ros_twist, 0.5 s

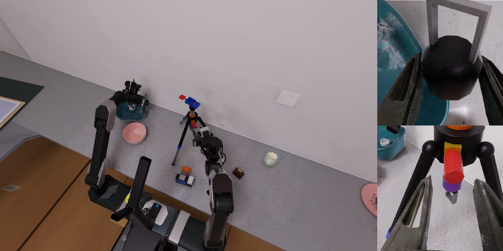R 401 -77 289, 70 70 -13, 71 -70 1, 34. L 560 365 142, 62 -17 -76, -8 -98 16, 46. Camera -161 -277 1152, 54 24 -81, 41 -91 0

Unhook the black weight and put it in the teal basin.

right_twist: {linear: {x: 0.000, y: 0.000, z: 0.000}, angular: {x: 0.00, y: 0.00, z: 0.00}}
right_gripper: {position: 0.033}
left_twist: {linear: {x: -0.043, y: 0.093, z: -0.006}, angular: {x: 0.15, y: 0.21, z: 0.32}}
left_gripper: {position: 0.001}
